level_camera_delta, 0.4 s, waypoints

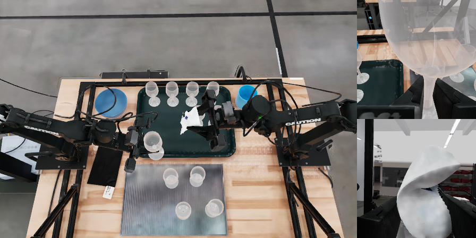R 21 635 289, -95 -26 -14, -14 -4 99, 40. L -88 796 256, 93 35 -11, -11 -1 -99, 8. Camera 1047, -1 91 42, 100 1 0

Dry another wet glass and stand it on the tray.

R500500500500500500496 L531437544500486499492
